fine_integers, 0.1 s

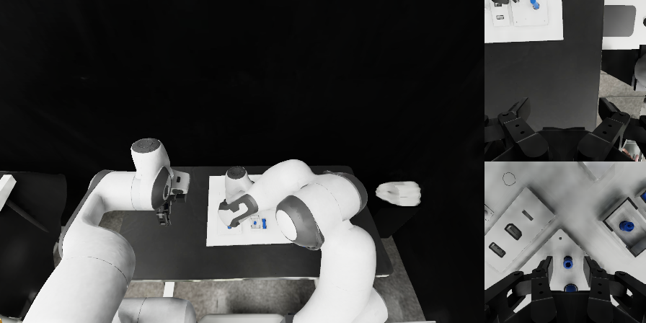R 454 15 44, 0 0 -100, -69 -72 0, 39. L 331 247 307, -2 1 -100, -100 1 2, 85. Camera -111 21 1093, 65 -3 -76, -2 -100 2
45391,1483,4445,29155,-11641,37,3900,33123,24652,30728,22056,-22321,-288,8496

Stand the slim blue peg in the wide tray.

45370,1511,4439,29147,-11662,56,3909,33123,24652,30726,22055,-22322,-289,8493
